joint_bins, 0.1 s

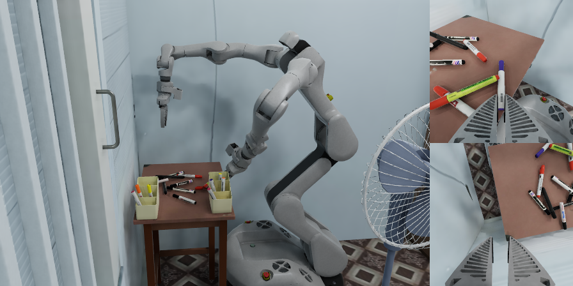R joints 49 -26 -123 -26 -14 78 43, 619 -297 228, 8 4 -100, 21 98 6, 32. L joints -34 57 146 -132 -65 5 30, 323 19 25, 35 -54 -77, -85 -53 -1, 13. Camera 559 1782 870, -10 -93 -34, -99 11 0

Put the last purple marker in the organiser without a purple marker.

128 128 128 128 128 128 128 68 128 128 128 127 128 128 129 13
